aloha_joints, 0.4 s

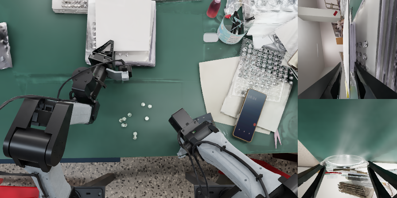R joints 35 89 38 -49 30 -71, 197 -216 15, 17 -50 -85, 95 32 1, 98. L joints -12 123 44 71 9 88, 491 124 78, 93 -35 -14, -15 0 -99, 31. Camera 144 2 797, 23 0 -97, -1 -100 0
[-0.202, 2.142, 0.765, 1.238, 0.160, 1.541, 0.32, 0.605, 1.553, 0.670, -0.852, 0.527, -1.243, 1.00]

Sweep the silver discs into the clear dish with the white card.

[-0.202, 2.144, 0.763, 1.247, 0.160, 1.546, 0.00, 0.605, 1.553, 0.670, -0.852, 0.531, -1.243, 0.89]
